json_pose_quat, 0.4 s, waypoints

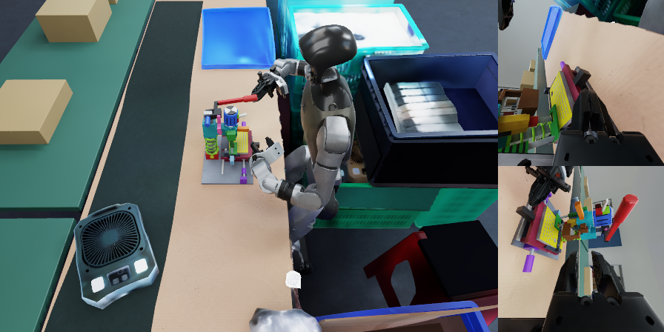R 196 -176 168, 64 75 -17, 26 0 97, 18. L 192 -33 42, 4 -87 -49, -52 40 -76, 0. Camera 260 737 948, -3 -61 -79, -100 5 0
{"right": {"position": [0.196, -0.176, 0.168], "rotation": [0.162, 0.337, 0.687, 0.623], "gripper": 0.018}, "left": {"position": [0.192, -0.033, 0.042], "rotation": [0.119, 0.242, -0.827, 0.493], "gripper": 0.000}}

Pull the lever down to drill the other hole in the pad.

{"right": {"position": [0.207, -0.206, 0.105], "rotation": [0.114, 0.422, 0.698, 0.567], "gripper": 0.007}}
